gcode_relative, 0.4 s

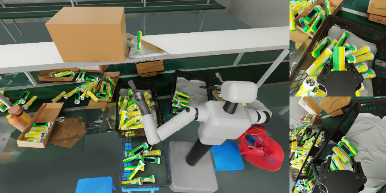R 429 5 252, 46 73 -50, 50 -68 -54, 58. L 313 676 225, 65 36 -66, 51 -86 3, 32. Camera -573 515 1195, 67 3 -74, 5 -100 1

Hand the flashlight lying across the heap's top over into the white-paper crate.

T1 G91 G1 X-9.1 Y49.8 Z9.2 A7.3 B3.3 C-3.9 S57.8
T2 G91 G1 X27.2 Y-37.6 Z25.8 A0.1 B-3.4 C1.2 S0.0
